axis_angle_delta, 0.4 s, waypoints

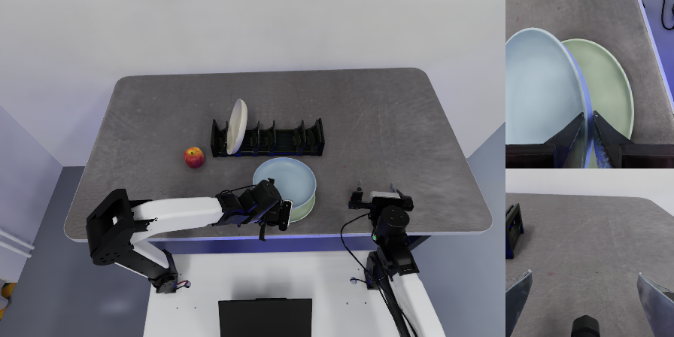R 238 -316 119, 97 -15 -21, -14 -99 2, 85. L 183 -30 96, 39 -52 -76, -81 20 -55, 5. Camera -193 31 904, 54 2 -84, -1 -100 -3

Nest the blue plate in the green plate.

left position: -0.6 0.1 -1.2; rotation: 0.19 -0.75 -0.64 3.4; gripper: 0.0
